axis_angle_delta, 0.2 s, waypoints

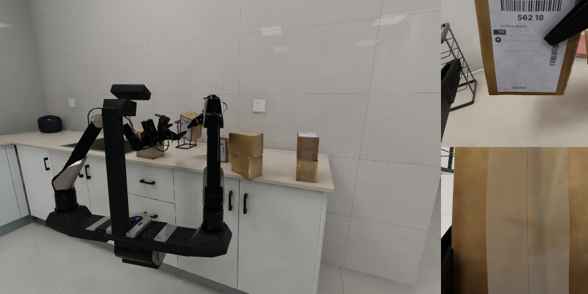R 466 -111 216, 47 76 -45, -88 42 -20, 79. L 386 -42 201, 89 -41 21, -35 -89 -29, 106. Camera -737 -523 371, 95 20 -22, 21 -98 0

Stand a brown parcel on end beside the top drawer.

right rotation: 0.35 -0.24 0.90 0.2; gripper: 6.2
left position: 0.9 0.1 -0.7; rotation: 0.92 0.20 -0.34 0.6
